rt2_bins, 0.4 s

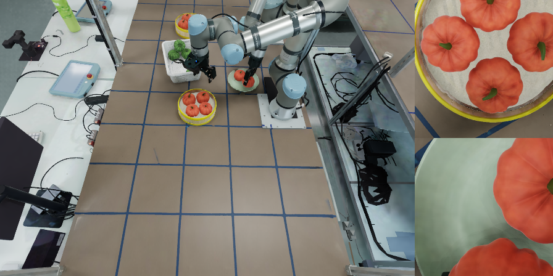R 188 179 44, 15 24 -96, -52 -81 -29, 70. L 465 324 209, -6 -5 -100, 83 -55 -3, 89. Camera 460 1128 1017, -2 -49 -87, -100 -1 3

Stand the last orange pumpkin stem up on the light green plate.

0 128 128 128 128 128 128 0 128 128 128 128 128 128 0
